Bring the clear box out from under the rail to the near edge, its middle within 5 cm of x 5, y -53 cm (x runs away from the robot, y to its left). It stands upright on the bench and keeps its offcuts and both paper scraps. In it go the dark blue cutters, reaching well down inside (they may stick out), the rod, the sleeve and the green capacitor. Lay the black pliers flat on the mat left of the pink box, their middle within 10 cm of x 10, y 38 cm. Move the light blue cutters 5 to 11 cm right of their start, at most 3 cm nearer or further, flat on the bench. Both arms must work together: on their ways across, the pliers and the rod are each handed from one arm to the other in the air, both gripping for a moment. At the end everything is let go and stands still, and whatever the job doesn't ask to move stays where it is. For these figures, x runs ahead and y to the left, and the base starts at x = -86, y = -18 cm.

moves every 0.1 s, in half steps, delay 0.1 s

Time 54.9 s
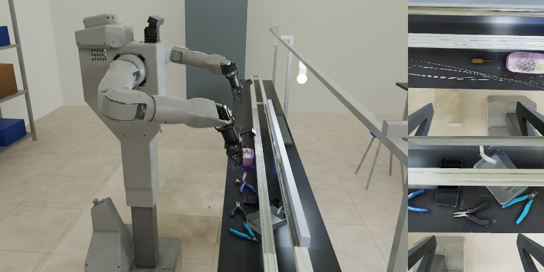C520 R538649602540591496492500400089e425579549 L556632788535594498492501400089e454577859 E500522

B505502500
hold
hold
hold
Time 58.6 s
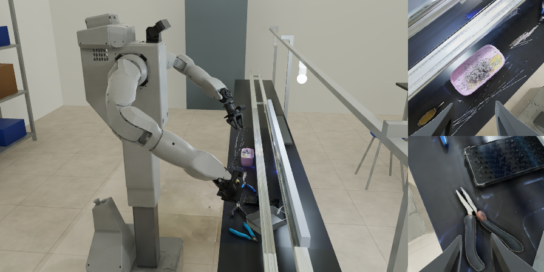C520 R534699602532580551586498449031e429595553 L551666756541579454424501435040e458589856 E500557

R496512500 L498506494
R498506500 L496506498
L498504498
L498502500
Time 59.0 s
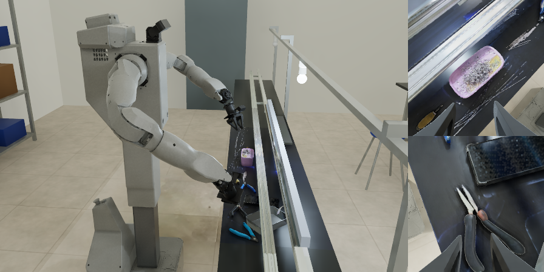C520 R534701602531580552587498450031e429596553 L551667755540578453423501436040e458590856 E500557

L498502500
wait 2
R496506502
R494510502
R492512503
R492514501
R494514500500500502500
R496512500
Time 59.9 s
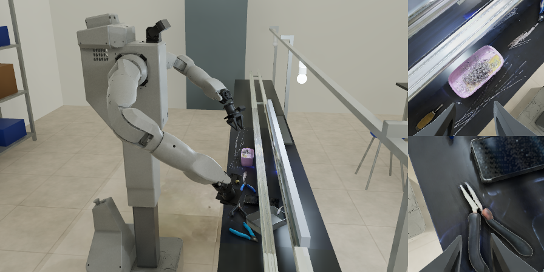C520 R532703603530580552587499451031e430597553 L551667755540579453423501436040e459590856 E500557

R496512502
R496514502
R496514500
R498514498
